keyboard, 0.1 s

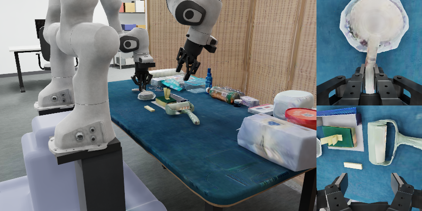R 101 219 1140, -33 91 25, 39 37 -84, 62. L -95 369 1479, 0 100 0, -88 0 -48, 10. Camera 411, 0 30 95, 100 1 0

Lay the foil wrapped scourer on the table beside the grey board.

R> x1 L> x6
